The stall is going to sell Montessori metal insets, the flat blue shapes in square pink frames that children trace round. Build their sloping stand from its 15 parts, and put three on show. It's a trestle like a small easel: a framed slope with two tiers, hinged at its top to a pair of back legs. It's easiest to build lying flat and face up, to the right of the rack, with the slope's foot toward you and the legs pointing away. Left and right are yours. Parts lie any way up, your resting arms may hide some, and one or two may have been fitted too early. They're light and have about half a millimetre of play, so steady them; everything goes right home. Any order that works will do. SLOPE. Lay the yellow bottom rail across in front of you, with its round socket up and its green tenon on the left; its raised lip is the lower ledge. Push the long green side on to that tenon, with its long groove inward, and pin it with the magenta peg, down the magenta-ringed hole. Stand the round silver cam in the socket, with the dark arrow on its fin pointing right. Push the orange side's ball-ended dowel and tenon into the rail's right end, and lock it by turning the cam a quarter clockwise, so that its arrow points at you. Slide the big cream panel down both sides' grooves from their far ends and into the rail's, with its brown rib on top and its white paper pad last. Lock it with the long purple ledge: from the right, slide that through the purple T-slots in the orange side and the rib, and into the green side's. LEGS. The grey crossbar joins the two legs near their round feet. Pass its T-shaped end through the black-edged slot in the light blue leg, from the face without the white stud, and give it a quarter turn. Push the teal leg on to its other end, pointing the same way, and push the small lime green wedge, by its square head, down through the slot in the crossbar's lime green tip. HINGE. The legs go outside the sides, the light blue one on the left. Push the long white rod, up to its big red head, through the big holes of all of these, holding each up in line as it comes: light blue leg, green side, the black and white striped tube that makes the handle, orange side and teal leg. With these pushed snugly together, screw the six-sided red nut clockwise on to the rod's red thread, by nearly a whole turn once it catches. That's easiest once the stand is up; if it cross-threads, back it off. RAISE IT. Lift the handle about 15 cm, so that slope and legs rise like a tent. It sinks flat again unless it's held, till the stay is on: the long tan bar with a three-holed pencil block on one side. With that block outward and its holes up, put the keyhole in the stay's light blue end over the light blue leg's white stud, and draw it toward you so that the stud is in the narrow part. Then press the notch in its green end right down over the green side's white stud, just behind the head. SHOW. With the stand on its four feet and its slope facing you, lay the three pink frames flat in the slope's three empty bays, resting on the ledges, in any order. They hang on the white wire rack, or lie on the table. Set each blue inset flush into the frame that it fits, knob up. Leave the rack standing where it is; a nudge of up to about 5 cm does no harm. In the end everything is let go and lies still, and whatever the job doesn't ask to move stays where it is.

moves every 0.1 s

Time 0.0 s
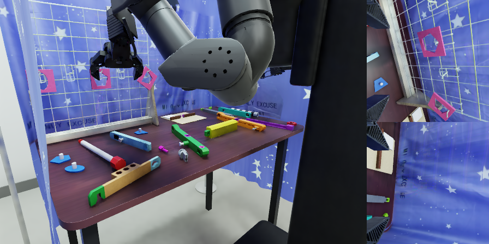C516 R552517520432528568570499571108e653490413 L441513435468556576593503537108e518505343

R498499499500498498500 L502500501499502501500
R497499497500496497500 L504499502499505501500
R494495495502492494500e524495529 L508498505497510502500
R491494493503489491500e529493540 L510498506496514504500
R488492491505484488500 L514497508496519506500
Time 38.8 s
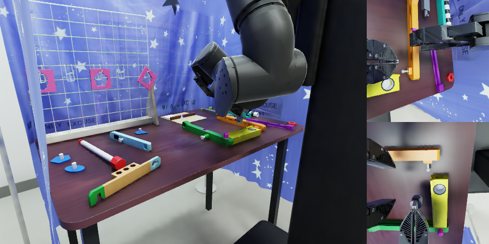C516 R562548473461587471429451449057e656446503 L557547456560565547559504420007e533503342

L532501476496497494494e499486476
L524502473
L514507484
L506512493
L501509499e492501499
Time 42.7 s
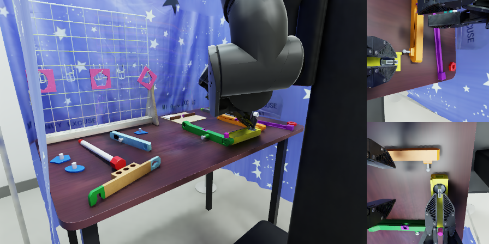C516 R562548473461587471429451449057e656446503 L565557449562562548560501420016e526500334

hold
hold
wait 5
R507507502506500493487 L494495496500500500521
R514513504511501486487 L489489492500500500521
R519518501514501479490 L483486492499500501516
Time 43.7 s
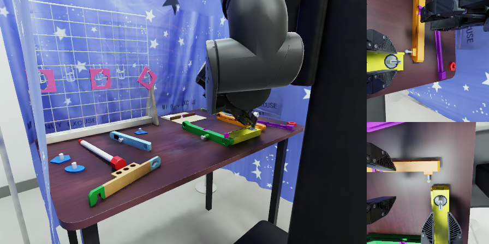C516 R566552477475595483422470445047e653448505 L563555446562563547560500420033e524498333

R524524502517501474500 L480487492498500502506
R517518498512499481500 L461492492495500507500
R511511495507499488500 L445498490493500511500
R506506498504500494500 L430498491492499513500
R501502496 L424499489491499514500
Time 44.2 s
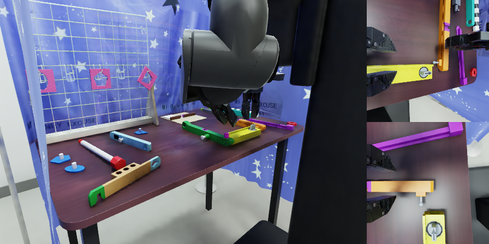C516 R572558477500600500418500443045e643455510 L538553440552577538560499420036e515498332

R501501498 L429502492492500514500
L438506493493500512500e477501508
L460513496496499507500e491501504
L479519498498499504500
L494512499
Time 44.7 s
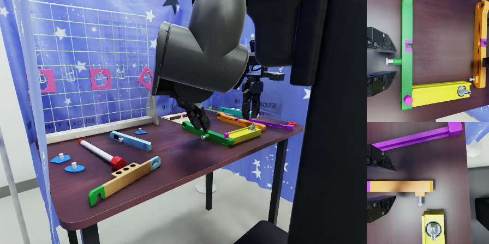C516 R573559477500600500418500443045e643455510 L517558437540586531561500420036e507498334

L498503500
hold
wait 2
R500507500 L503506502
R500513500 L505512504
R501520500 L508514505
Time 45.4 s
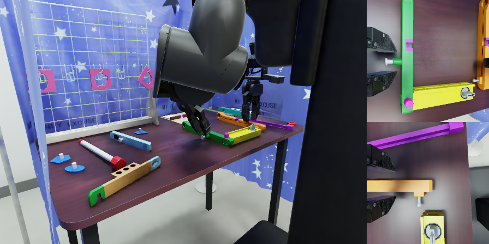C516 R572562477500600500418500442045e642456510 L517562438540587530561500420036e507499335

R501524500 L507513506
R501516499 L505507504
R501505499 L502502502
hold
hold
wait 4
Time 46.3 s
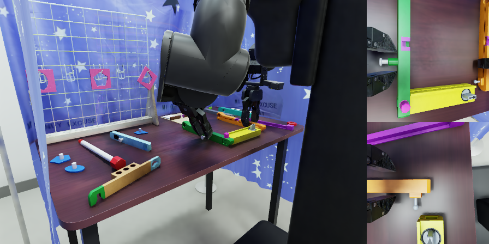C516 R573567477501600500418500442045e640459510 L519564439540587531560500420036e508500337

R500500501500500500460 L500500500500500500464
R500500501500500500460 L500500500500500500464
R500500501500500500465 L500500500500500500474
R500500500500500500479 L500500500500500500487
R500500500500500500479 L500500500500500500487
R500500500500500500479 L500500500500500500487
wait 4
R500496499
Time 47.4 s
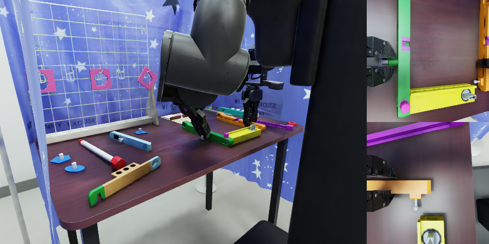C516 R573567477501600500418500442022e640459510 L519564439540587531561500420015e508500337

R501492499
R504494488500498501490
R506498479500497501490
R507504481
R504506490
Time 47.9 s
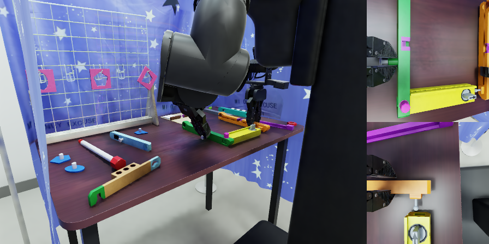C516 R575566471500600500420500441022e641459509 L519564439540587531561500420015e508500337

R501504496
R501502498
hold
hold
R498501497
R495502494500499500490
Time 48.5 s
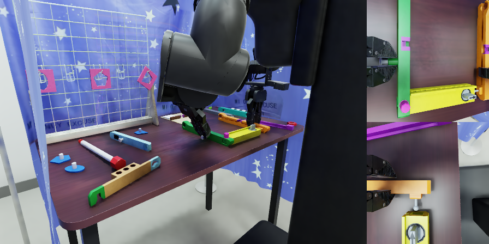C516 R574567470500600499420500440022e640460509 L519564439540587531561500420015e508500337

R494502494
R494501494
R492500493
R489500491
R489500490
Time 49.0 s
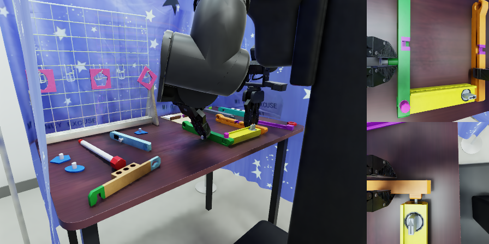C516 R570567467500600500420500440022e636463510 L519564439540587531561500420015e508500337

R489500491
R491500493
R493500495
R497500497
R499500498
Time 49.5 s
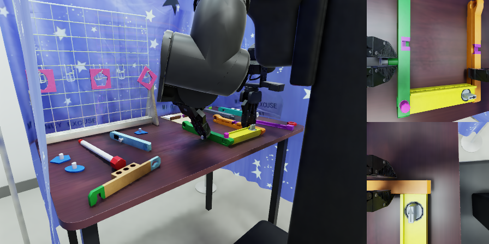C516 R567567465500600500420500440022e632465510 L519564439540587531561500420015e508500337

hold
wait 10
R499500499500500501523
R499500499500500501523
R499500499499500500520
R500500500500500500509
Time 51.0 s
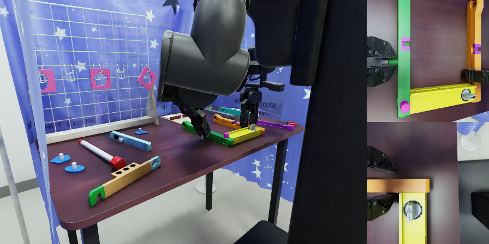C516 R567567464500600499420499440042e632466510 L519564439540587531561500420015e508500337

hold
hold
hold
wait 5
R501488500
R501476500
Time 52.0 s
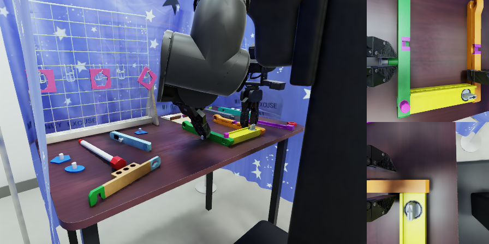C516 R568564464500600499420500440043e633464510 L519564439540587531561500420015e508500337

R498466500500496500500
R497461499500492501500
R496473496500479502500
R497488492501468501500
R497496488501457501500
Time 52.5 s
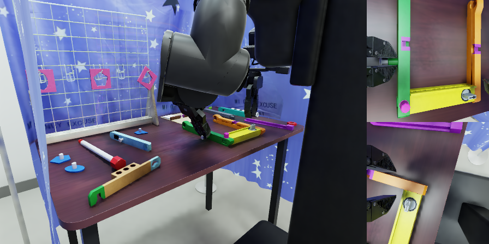C516 R568552460500600499448499415043e628459513 L519564439540587531561500420015e508500337

R498497485501450501500e446489514
R497497485501447501500e434486512
R498497486502445501500
R498498487502450501500
R498498486501455500500
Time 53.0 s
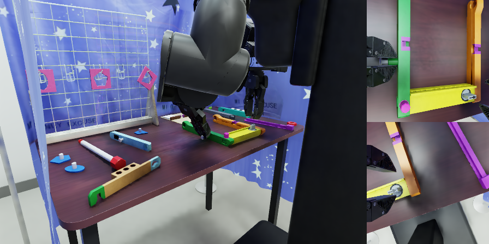C516 R568551451500600499538499407043e599455517 L519564439540587531561500420015e508500337

R498498490501468500500
R497499494501479500500
R498499497500490500500e483494497
R497499500500497501500e493495499
hold
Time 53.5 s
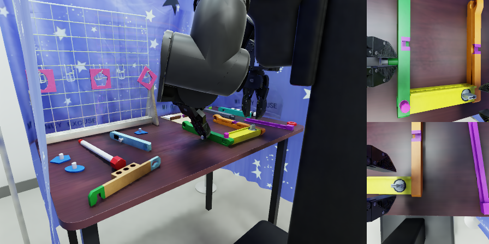C516 R567550449500600500561500420043e587453514 L519564439540587531561500420015e508500337

hold
hold
hold
R500507500500500500487
R500514500500500499487
R502521499500500499490
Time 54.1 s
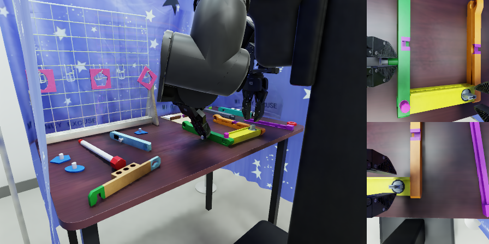C516 R566554449499600500561500420033e587455514 L519564439540587531561500420015e508500337

R501525499
R503516498
R503505499
hold
hold
hold
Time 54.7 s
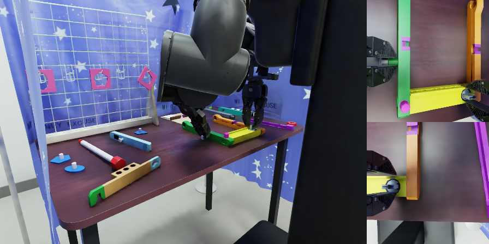C516 R567559449500600500561500421032e587458513 L519564439540587531561500420015e508500337

R501500500500500500469
R500500499500500500469
R500500499500500500478
R500500500500500500494
R500500500500500500494
R500500500500500500494
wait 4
R500500500500505500493
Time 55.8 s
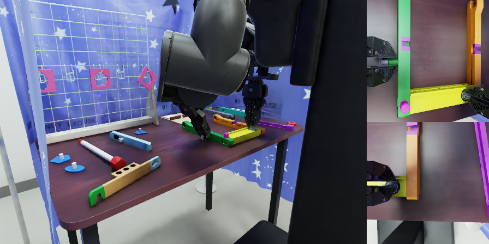C516 R567559449500600500560500420008e588459513 L519564439540587531561500420015e508500337

R500500499500510500493
R500501500500516500493
R500501500500520500493
R500500500499521500493
R500500499499520500493
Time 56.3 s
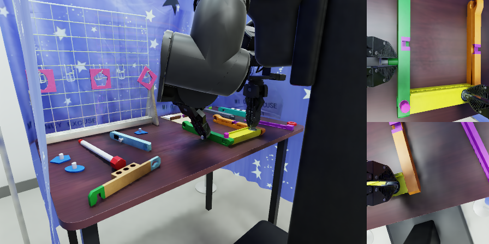C516 R567559449500600500533500406008e596460515 L519564439540587531561500420015e508500337

R500500499500521500493
R500500499500521500493
R500500499500522500493
R500500499500523500493
R500500499499523500493e520503500
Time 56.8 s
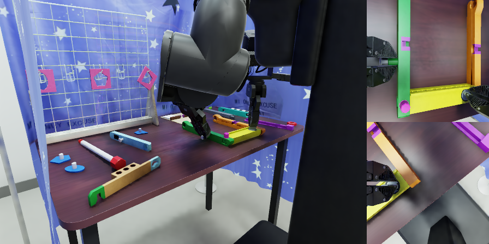C516 R567559449500600500494500400008e607464515 L519564439540587531560500420015e508500337

R500500499499522500493e519502499
R500500500500522500493
R500500499500522500494
R500500499500522500494
R500500499500522500494
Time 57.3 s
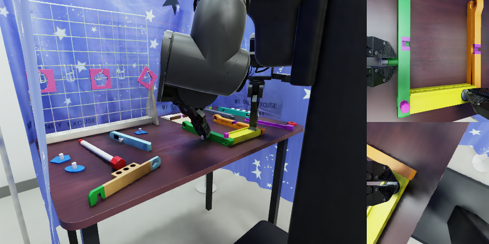C516 R567559449501600500455501411008e617467513 L519564439540587531561500420015e508500337

R500500499499521500493
R500500499499520500493
R500500499500521500494
R500500499500521500494
R500500499500517501493
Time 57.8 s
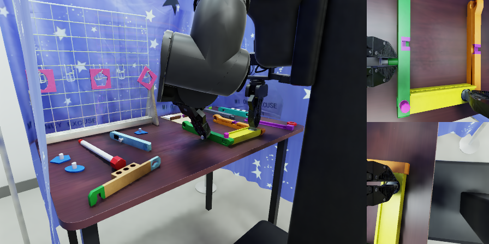C516 R567559449501600500426500433008e625471510 L519564439540587531561500420015e508500337

R500500500500513501493
R500500499499507500494e500501499
Re497499501
hold
hold
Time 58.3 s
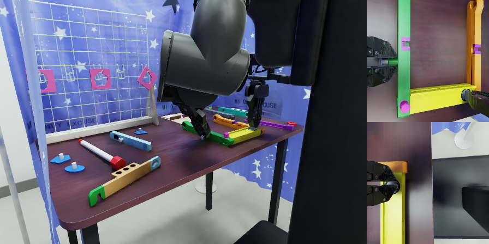C516 R567559449500600500420500440008e626471509 L519564439540587531560500420015e508500337

hold
R499500500500500500524
R499500500500500500523
R500500500500500500520
R500500501501500500508
hold
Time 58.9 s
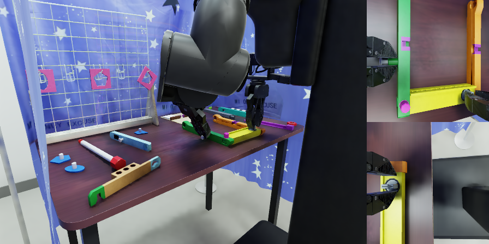C516 R567559448500600500420500440029e626471509 L519564439540587531560500420015e508500337

hold
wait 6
R500491500
R500481500
R491482510499495501500
R483489519499490502500
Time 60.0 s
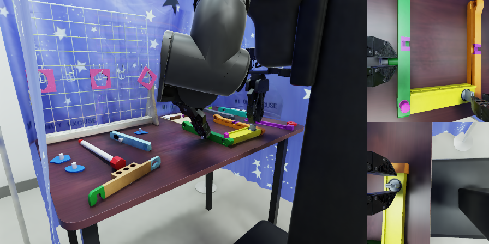C516 R567554449501600498424499435029e625468511 L519564439540587531560500420015e508500337

R465495543500480505500
R453498558499470506500
R438497577501465508500
R456496556502477506500e465467512
R452495562502473507500e457467508
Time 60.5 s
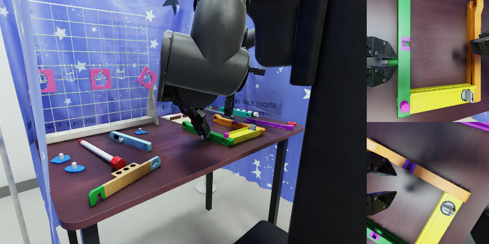C516 R546553473493599492466490406029e611452518 L519564439540587531560500420015e508500337

R446500565500463508500
R455496562503475506500
R461496546502479506500
R467498541501478505500
R461496547502476506500e471482495
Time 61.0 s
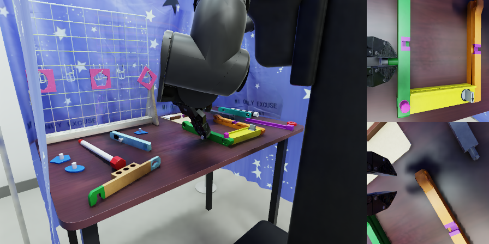C516 R525554498486598487517490402029e594444518 L519564439540587531560500420015e508500337

R469496539502480505500e476482496
R464497549504475506500
R473499538502480504500
R475502538503482504500
R467506542502477506500
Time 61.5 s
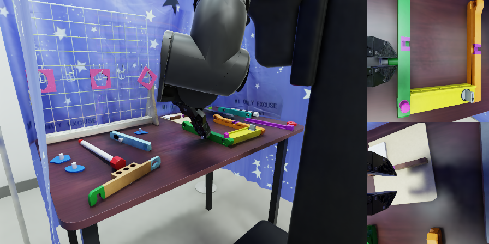C516 R507553518482597484556497417029e584441515 L519564439540587531560500420015e508500337

R477515534502485504500
R492523518502494502500
R499516504
R501506501
hold
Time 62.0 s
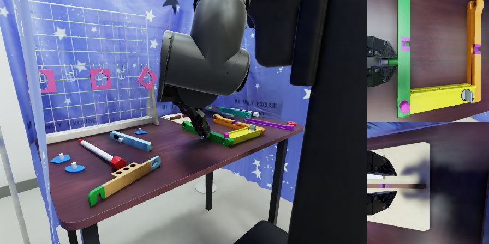C516 R503559525480597484565500424029e578447512 L519564439540587531560500420015e508500337

hold
hold
R499506499
R498512498
R497519496
R496522496
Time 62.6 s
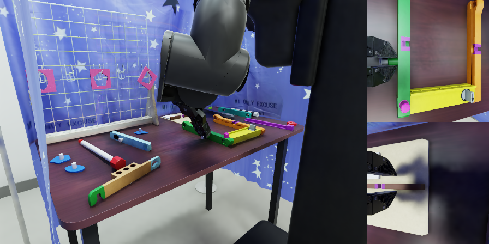C516 R502564524480597484565500424029e577450511 L519564439540587531560500420015e508500337

R498514497
R499505499
hold
hold
hold
hold
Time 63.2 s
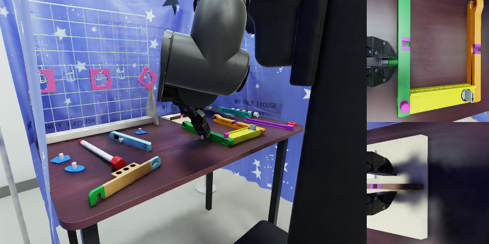C516 R501567524480597484565500424030e575452510 L519564439540587531560500420015e508500337

R500500500500500500471
R500500500500500500471
R500501501500500500478
R501501500500500499491
R501501500500500500491
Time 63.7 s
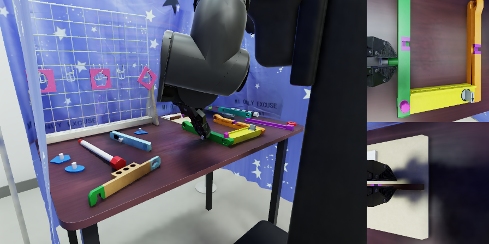C516 R501566524480597483565500424010e575452510 L519564439540587531560500420015e508500337

R501501500500500500491
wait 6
R501490500
R501478500
R499471499500509499491
R497470498501517498491
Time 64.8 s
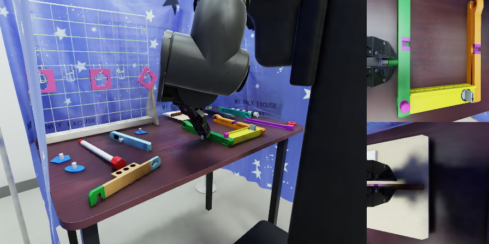C516 R503561523482597485557498418010e577448511 L519564439540587531560500420015e508500337

R496480491501529497491
R495488487502539496491
R497494481501546497491
R496495477501550499491
R499496478500555501491
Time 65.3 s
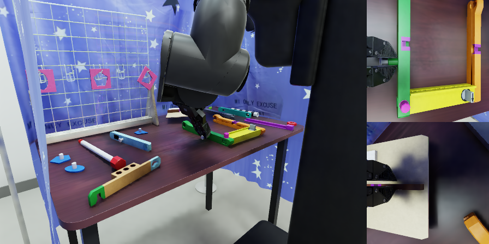C516 R503557517481598503492502400010e578452511 L519564439540587531560500420015e508500337

R501496478500558503491
R505496483500546501491e530526504
R511497483499547501491e533526504
R509499485500545503491e534527501
R505512485499528503491
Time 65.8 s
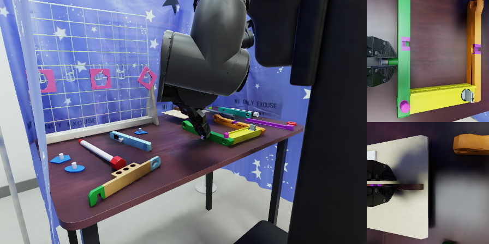C516 R504558511485597519426502433010e591464512 L519564439540587531560500420015e508500337

R500520488499514503491
R502513491500506502491
R505504487
R503499494
R500498500
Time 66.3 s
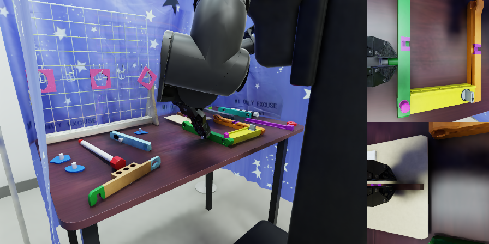C516 R507563506485597520421500439010e594470510 L519564439540587531560500420015e508500337

R497497502
R497496502
R497496502
R497497501
R498497501
R498498501
hold
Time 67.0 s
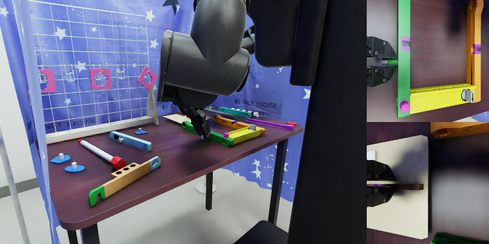C516 R506562507485597520420500439010e594470510 L519564439540587531560500420015e508500337

hold
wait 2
R502500497
R504499494
R507500493
R507501493
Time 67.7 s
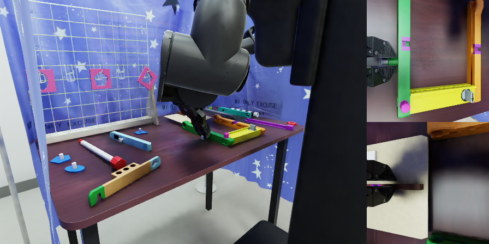C516 R507562505484597520420500439010e596470510 L519564439540587531560500420015e508500337

R509501490
R510501488
R511502487
R511502487
R509502490
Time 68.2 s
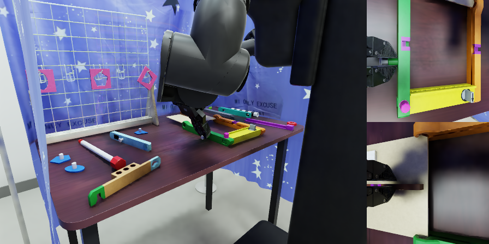C516 R511561500484597521420500440010e599471510 L519564439540587531560500420015e508500337

R508503492
R506503493
R504503494
R503503494
R503503494
R503503494
R503503494
R503503495
R503503495
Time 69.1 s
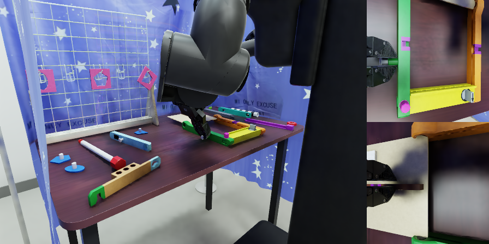C516 R513562499484597521420500440010e600472510 L519564439540587530560500420015e508500337

R503503495
hold
R499499503
R499499503
R499499503
R499499503
R499499502
R499499502
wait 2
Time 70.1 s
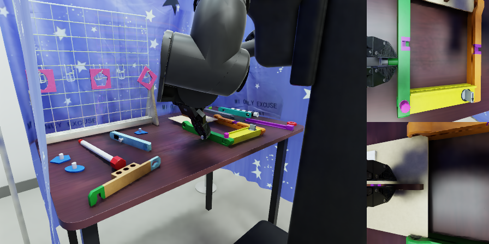C516 R513562498485597520420500439010e601472510 L519564439540587531560500420015e508500337

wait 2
R503500495
R507500490
R517501478
R523502469
R529503460
